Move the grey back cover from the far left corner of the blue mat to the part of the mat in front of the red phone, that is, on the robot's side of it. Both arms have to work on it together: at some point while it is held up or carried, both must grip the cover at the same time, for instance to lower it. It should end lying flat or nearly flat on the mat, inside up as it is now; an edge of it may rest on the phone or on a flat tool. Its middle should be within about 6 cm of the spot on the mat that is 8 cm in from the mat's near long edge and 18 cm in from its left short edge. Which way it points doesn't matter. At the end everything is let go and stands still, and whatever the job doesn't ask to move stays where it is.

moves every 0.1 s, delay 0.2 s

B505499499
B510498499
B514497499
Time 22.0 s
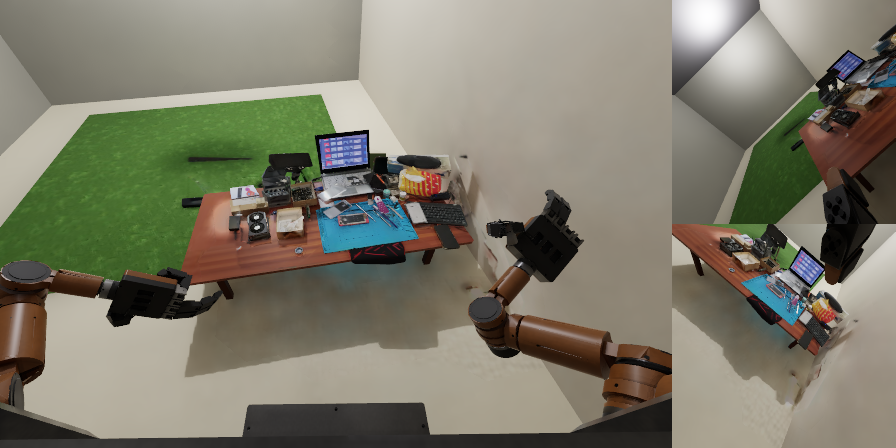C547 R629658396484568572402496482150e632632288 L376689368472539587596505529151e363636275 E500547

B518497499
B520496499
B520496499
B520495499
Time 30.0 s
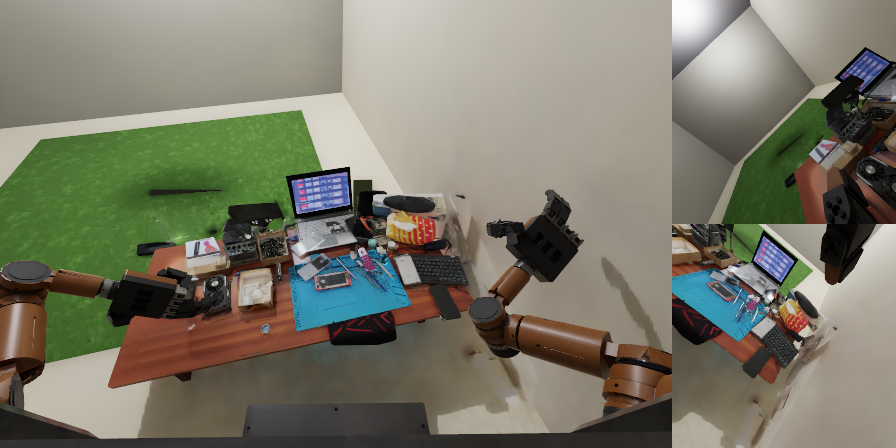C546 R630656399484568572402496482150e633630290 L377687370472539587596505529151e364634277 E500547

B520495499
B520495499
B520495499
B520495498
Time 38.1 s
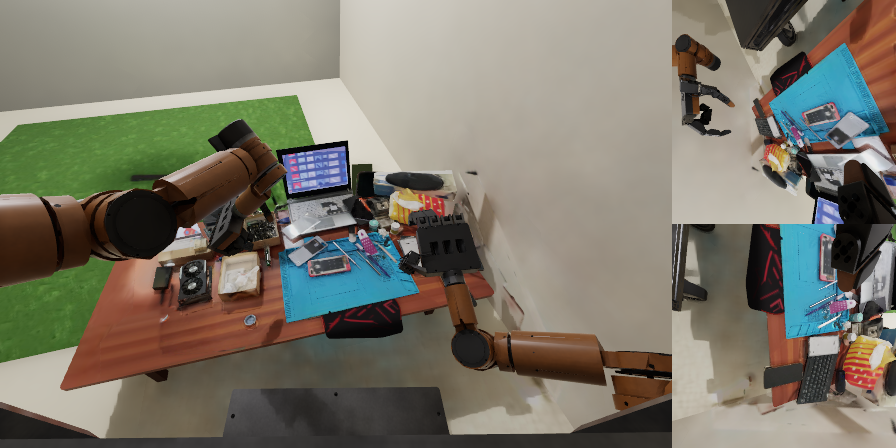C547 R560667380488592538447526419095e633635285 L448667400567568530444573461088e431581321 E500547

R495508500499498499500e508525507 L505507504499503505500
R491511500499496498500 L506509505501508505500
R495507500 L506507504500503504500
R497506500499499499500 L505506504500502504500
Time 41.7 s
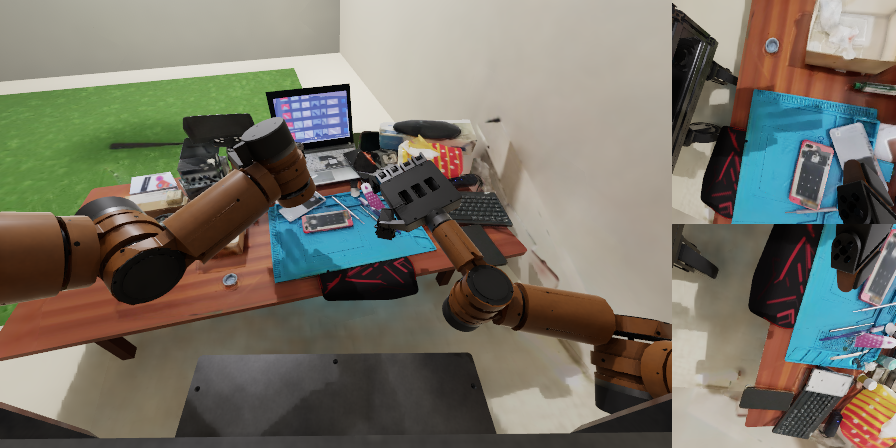C547 R532629380498597526478524406095e625624297 L458635411518598497411518541087e427586310 E500547

R496506501499498499500 L501512502501507505500e484512507
R496505500500498499500 L500511503501507506500
R498504500 L500509501501505504500
R499502500 L500509501501504503500
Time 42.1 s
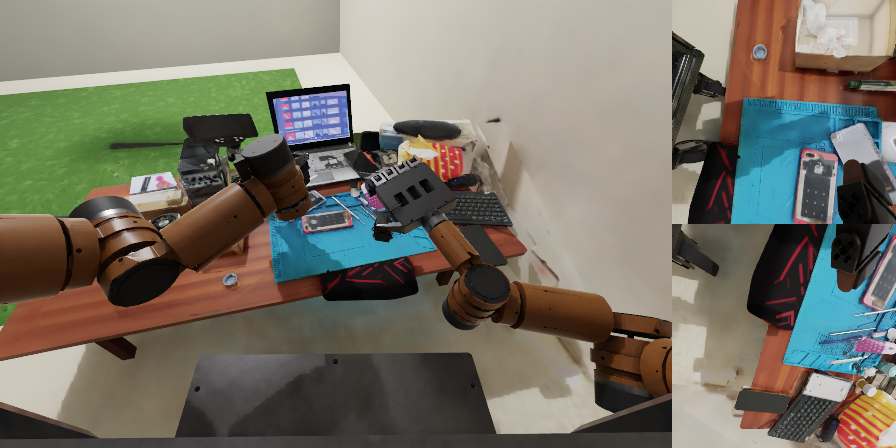C547 R530631380499597525480524405095e626623298 L459639411510599497414511550087e423590311 E500547

L500509501501504503500e491504506
L500508501500504502500e490502507
L499505503500503503500
L500506501501502502500
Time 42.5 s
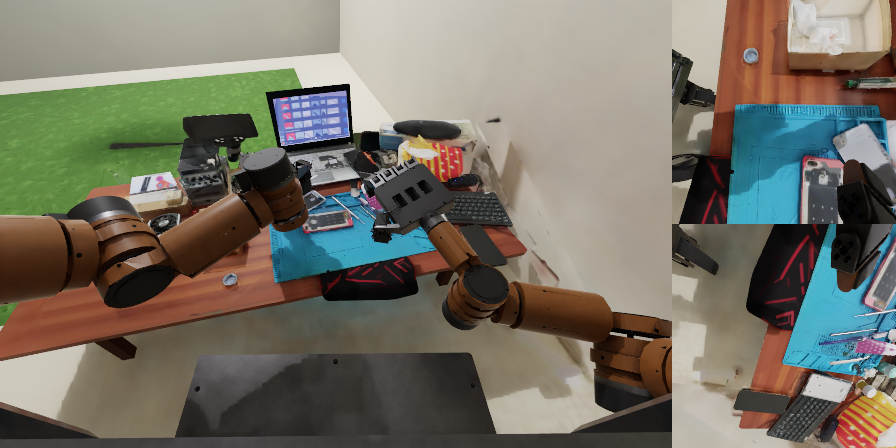C547 R530632380499597525481524405095e625623298 L459643412506600497417507556087e420593312 E500547

L501505500
L499506501500502501500
L500505501e496498505
L500505500e498496505
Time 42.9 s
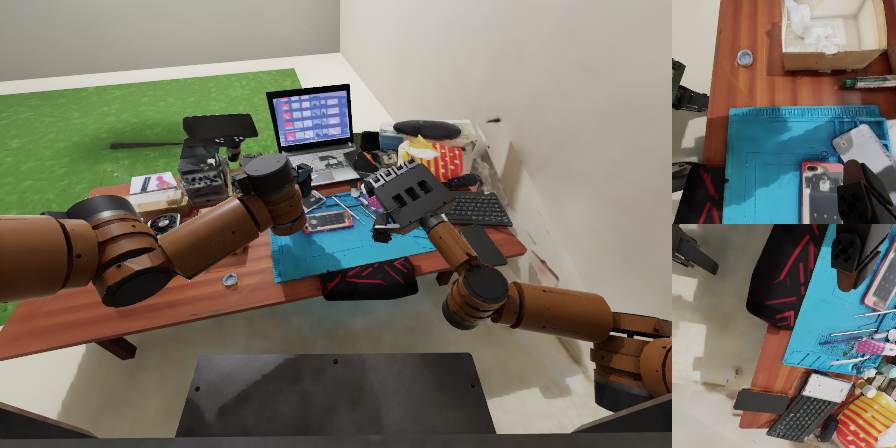C547 R530632380499597525481524405095e625623298 L459645412504600497419505559087e419593313 E500547

L500503501500501501500
L500504501500501501500
L500503501
L500502500500501501500
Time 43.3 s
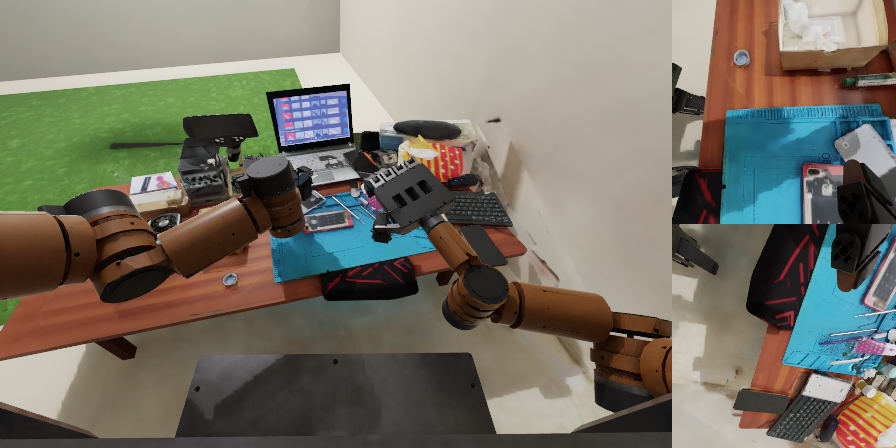C547 R530632380499597525481524405095e625623298 L459647412503600497420504559087e418593313 E500547

L500502500
L500504500
L500503500
L500502501
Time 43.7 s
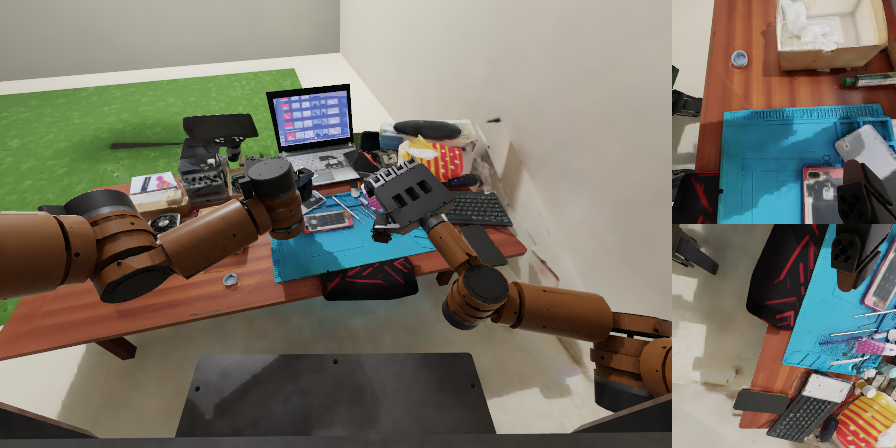C547 R530632380499597525481524405095e625623298 L459648412502600497420503560087e418593313 E500547

L500503501
L500503500
L500502500
L500502500
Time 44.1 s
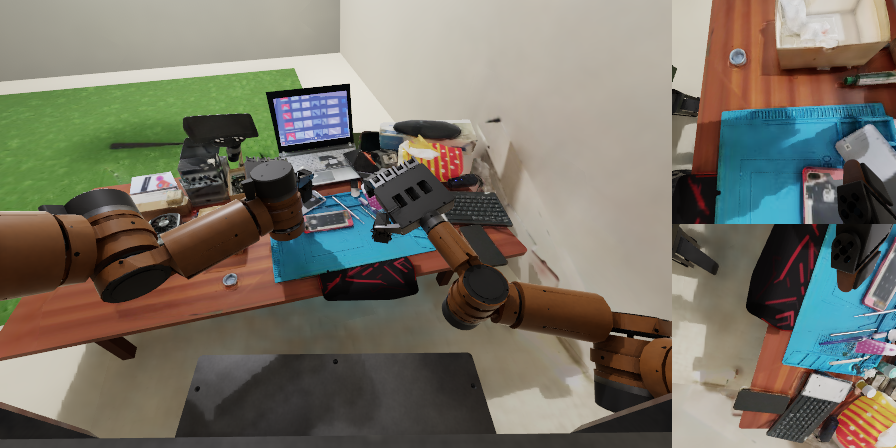C547 R530632380499597525481524405095e625623298 L459649413502600497420503560087e419592313 E500547

L500503500e501495503
L500503501e502494503
L500501501
hold
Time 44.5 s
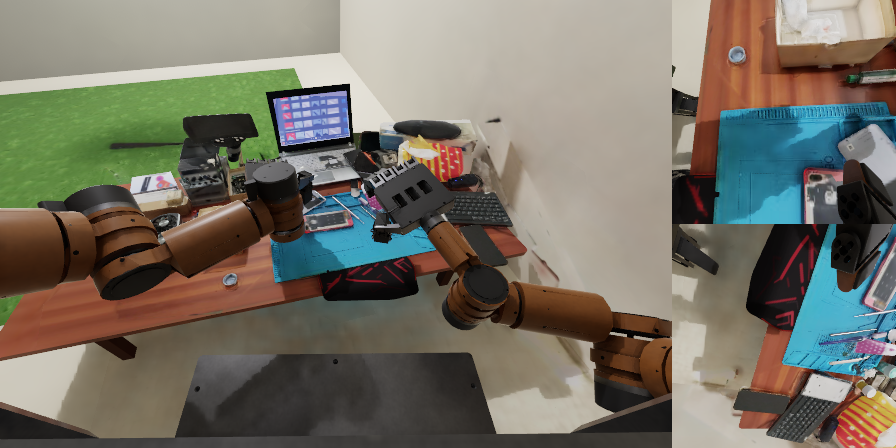C547 R530632380499597525481524405095e625623298 L459650413502600497420503560087e419591314 E500547

hold
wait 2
L500501500
L500502500
L501503500
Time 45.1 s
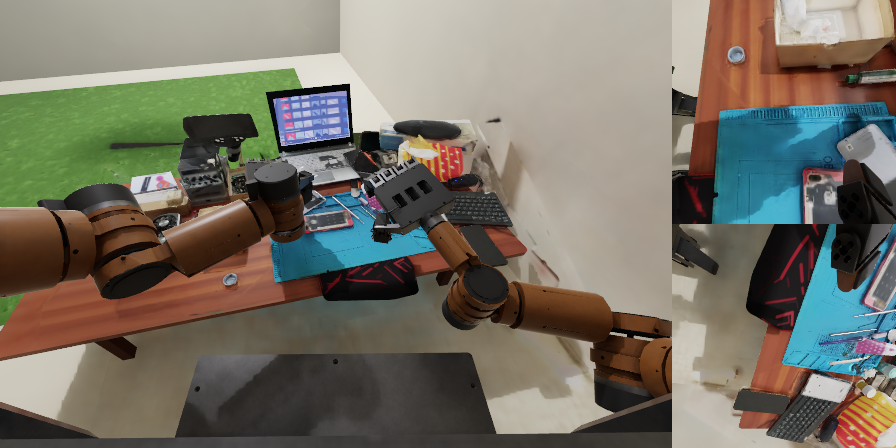C547 R530632380499597525481524405095e625623298 L459650413502600497420503560087e420590313 E500547

L501503500
L500502499
L500502499
L500503500
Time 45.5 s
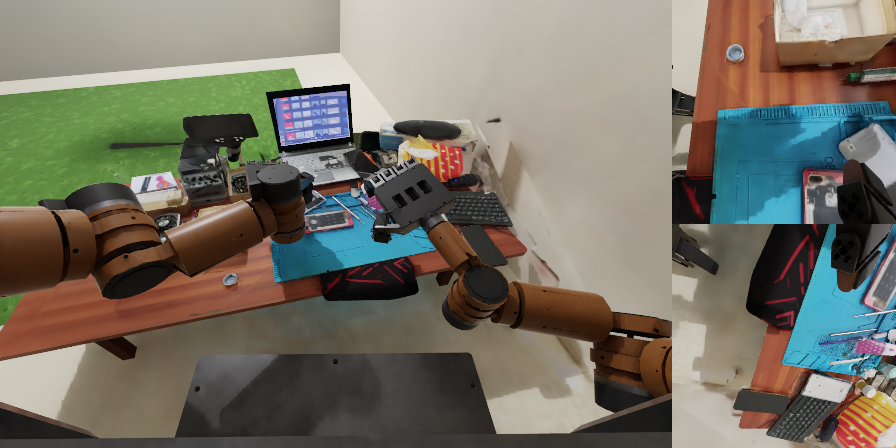C547 R530632380499597525481524405095e625623298 L459651413502600497420503560087e421589313 E500547

L500503500
L501502499
L501502499
L500502500
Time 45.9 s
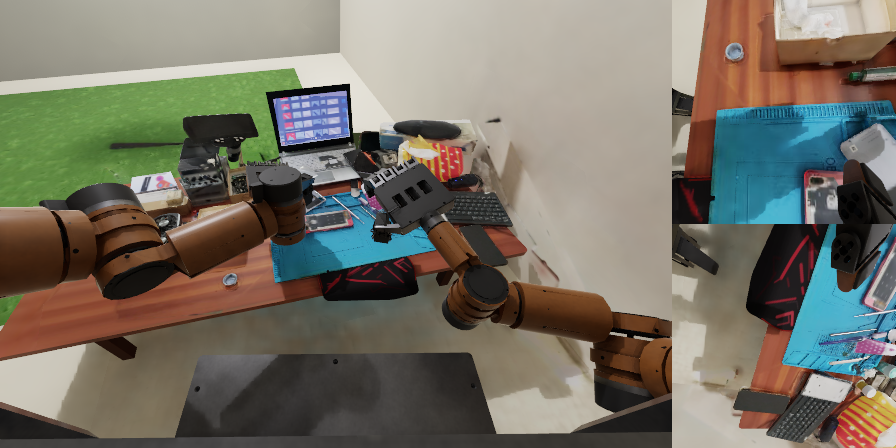C547 R530632380499597525481524405095e625623298 L459653412502600497420503560087e422589313 E500547

L500502500
L501502500
L501503500
L500503499
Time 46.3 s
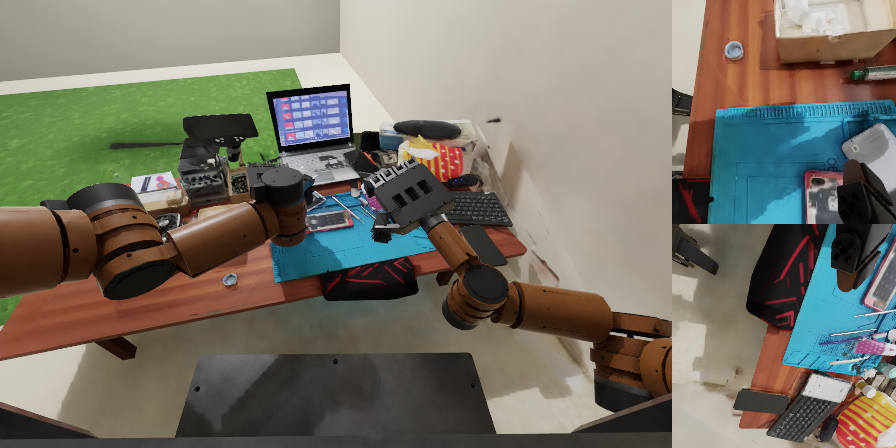C547 R530632380499597525481524405095e625623298 L459653412502600497420503560087e423588312 E500547

L500503499
L500502500
L500502499
L501503499e506503494
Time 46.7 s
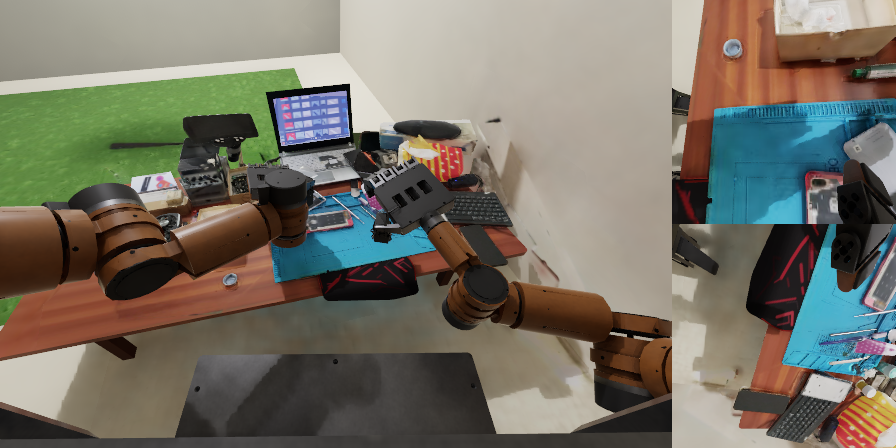C547 R530632380499597525481524405095e625623298 L459654412502600497420503560087e425587311 E500547

L501503500e507503493
L500504499e507503493
L500503499e506502493
L500503499e506502494
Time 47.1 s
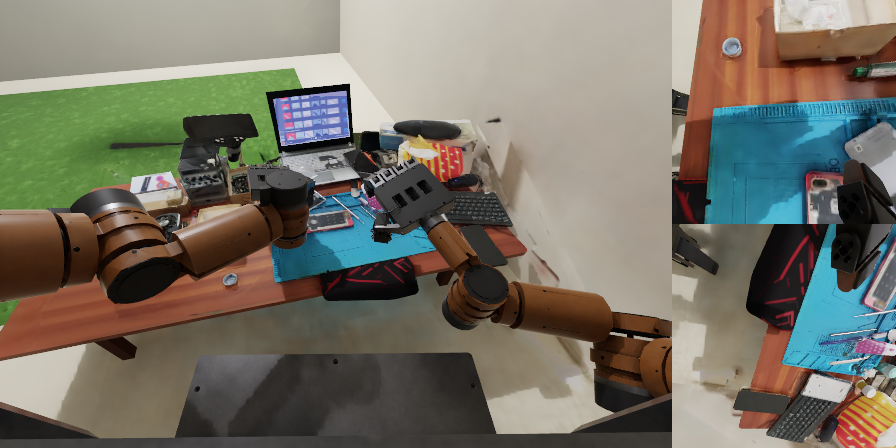C547 R530632380499597525481524405095e625623298 L459655412502600497420503560087e426587310 E500547

L500503499e507502493
L501503500e507501493
L501503500e508504494
L500504499e506505495
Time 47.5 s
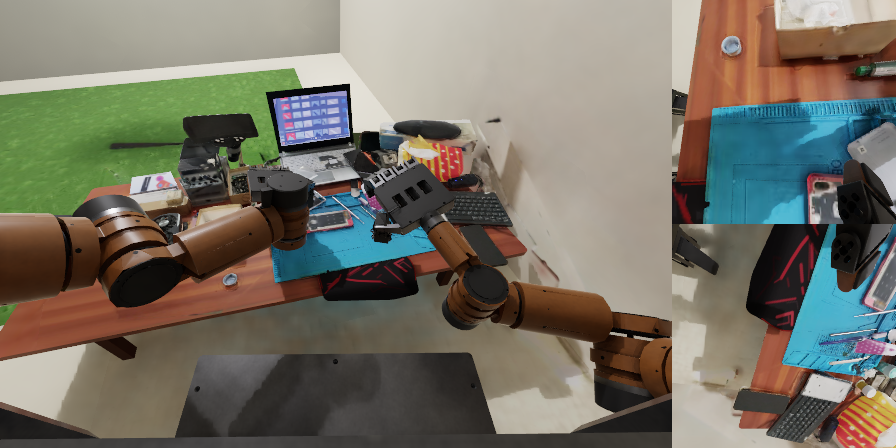C547 R530632380499597525481524405095e625623298 L460656412502600498420503560087e427588309 E500547

Re498505501 L500504499e505503496
Re498505501 L501503500
L501504500
L500504500
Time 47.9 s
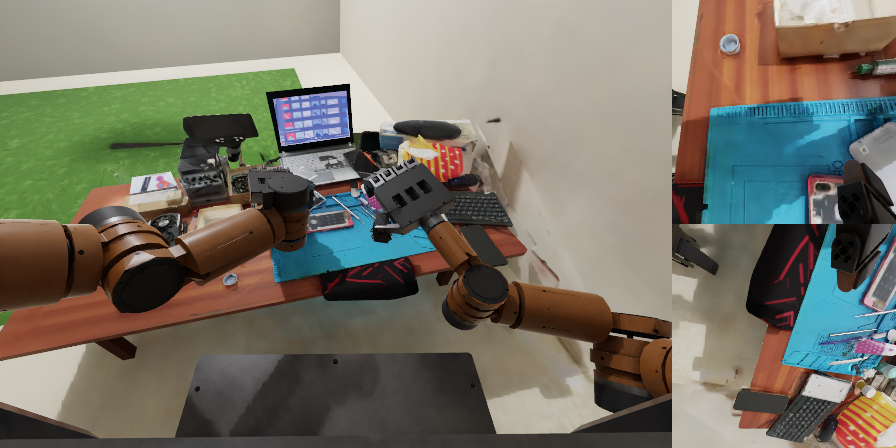C547 R530632380499597525481524405095e625624298 L460657412502600497420503560088e428589308 E500547

L500503499
L500502499
L500502500
L500503500501499500500
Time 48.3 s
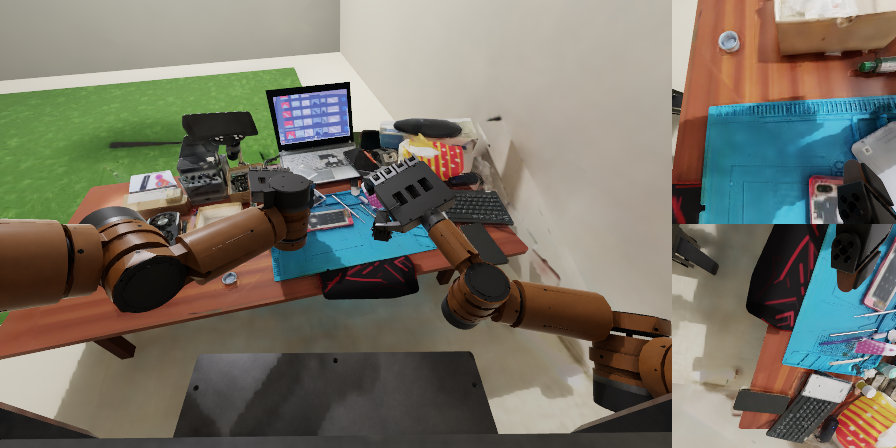C547 R530630380499597525481524405095e625624299 L460656412502600497420503560088e429588308 E500547

L500504500
R499502500 L501504500
L501503500
L501503500
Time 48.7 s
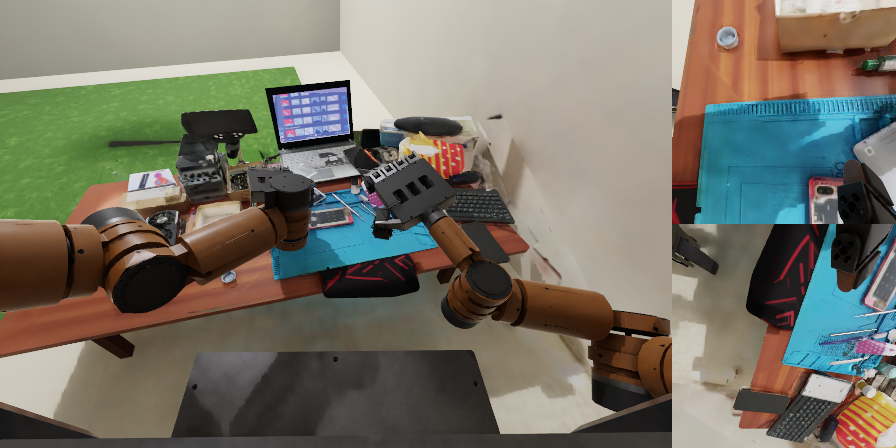C547 R531629381499597525481524405095e626624301 L460656413502600498419503559088e430588308 E500547

L500503500
L500503500
L500503500
L500503500
